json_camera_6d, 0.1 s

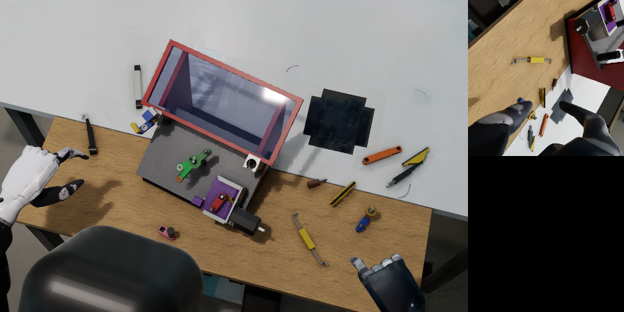R 221 202 1181, -35 -30 89, -47 -76 -45, 28, tips 1 88 168, 1 138 181, -12 97 120, -32 101 120, -51 103 119. L -282 27 1210, 68 -1 74, 21 -95 -21, 39, tips -13 106 157, -14 165 162, 5 116 106, 20 117 104, 41 119 105. Camera 1315, 0 -41 -91
{"right": {"position": [0.221, 0.202, 1.181], "rotation": [-0.810, 0.571, -0.131, -0.467, -0.764, -0.445], "gripper": 0.028, "thumb": [0.001, 0.088, 0.168], "index": [0.001, 0.138, 0.181], "middle": [-0.012, 0.097, 0.120], "ring": [-0.032, 0.101, 0.120], "little": [-0.051, 0.103, 0.119]}, "left": {"position": [-0.282, 0.027, 1.210], "rotation": [-0.706, -0.297, 0.643, 0.212, -0.955, -0.209], "gripper": 0.039, "thumb": [-0.013, 0.106, 0.157], "index": [-0.014, 0.165, 0.162], "middle": [0.005, 0.116, 0.106], "ring": [0.020, 0.117, 0.104], "little": [0.041, 0.119, 0.105]}}

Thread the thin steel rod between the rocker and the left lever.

{"right": {"position": [0.218, 0.197, 1.188], "rotation": [-0.770, 0.629, -0.108, -0.527, -0.722, -0.449], "gripper": 0.026, "thumb": [0.001, 0.088, 0.168], "index": [0.001, 0.138, 0.181], "middle": [-0.012, 0.097, 0.120], "ring": [-0.032, 0.101, 0.120], "little": [-0.051, 0.103, 0.119]}, "left": {"position": [-0.312, 0.032, 1.203], "rotation": [-0.724, -0.284, 0.628, 0.201, -0.959, -0.202], "gripper": 0.039, "thumb": [-0.013, 0.106, 0.157], "index": [-0.014, 0.165, 0.162], "middle": [0.005, 0.116, 0.106], "ring": [0.020, 0.117, 0.104], "little": [0.041, 0.119, 0.105]}}
